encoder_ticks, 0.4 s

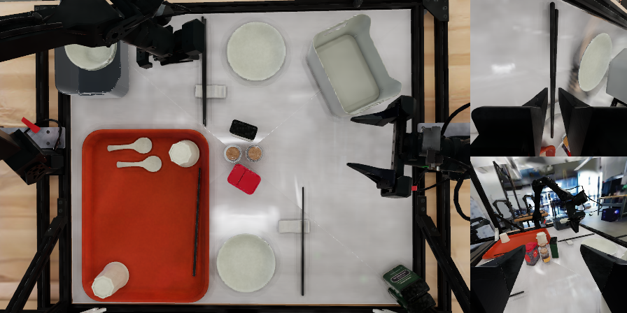R joints -3 6 1 1 6 9, 31 -215 173, 15 99 -6, 97 -16 -17, 79. L joints 43 111 68 -25 22 -51, 238 105 41, -4 -53 -84, 1 -85 53, 13. Camera 6 -9 697, 0 3 -100, -1 -100 -3
2017,2119,2062,2057,2114,2155,79,2535,3310,2822,1767,2303,1465,13

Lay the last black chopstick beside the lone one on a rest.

2017,2119,2062,2057,2114,2155,80,2375,3188,2801,1613,2227,1340,12
